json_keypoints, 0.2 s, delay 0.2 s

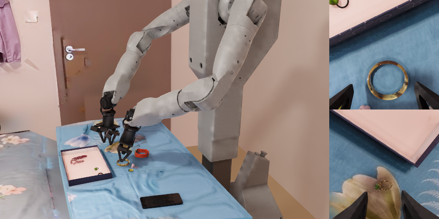R 549 -146 46, 9 6 -99, 56 -83 1, 43. L 514 32 44, 27 -11 -96, -38 -92 0, 76. Base. Camera 885 1667 885, -31 -89 -34, -94 33 0
{"right": {"points": [537.8, -152.5, 165.8, 531.1, -119.7, 46.3, 566.6, -171.6, 46.6]}, "left": {"points": [482.0, 44.9, 159.2, 495.7, -12.7, 44.3, 532.6, 76.2, 44.4]}, "base": [0.0, 0.0, 0.000]}

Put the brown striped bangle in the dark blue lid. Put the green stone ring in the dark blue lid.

{"right": {"points": [537.9, -153.0, 165.6, 531.1, -119.7, 46.1, 567.1, -172.5, 46.5]}, "left": {"points": [481.5, 41.8, 160.0, 494.8, -16.9, 45.2, 532.5, 73.5, 45.1]}, "base": [-0.2, -0.1, 0.000]}
